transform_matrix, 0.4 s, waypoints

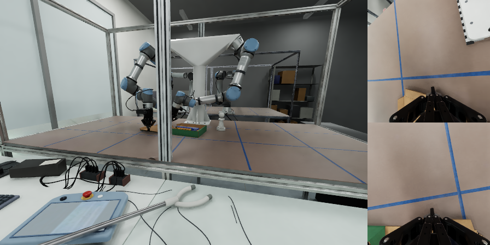R 570 -308 36, 4 0 -100, -18 -98 0, 0. L 236 -242 34, -10 -39 -91, 16 90 -40, 0. Camera 1688 256 341, -95 -23 -20, -24 97 0
right matrix: 0.983 -0.181 0.037 0.570 -0.181 -0.983 -0.002 -0.308 0.036 -0.005 -0.999 0.036; gripper: 0.000
left matrix: -0.981 0.164 -0.102 0.236 0.191 0.900 -0.391 -0.242 0.027 -0.403 -0.915 0.034; gripper: 0.000

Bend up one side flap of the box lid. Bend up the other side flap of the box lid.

right matrix: 0.983 -0.181 -0.036 0.563 -0.180 -0.984 0.013 -0.308 -0.038 -0.007 -0.999 0.025
left matrix: -0.986 0.165 -0.036 0.241 0.166 0.900 -0.404 -0.245 -0.034 -0.404 -0.914 0.024
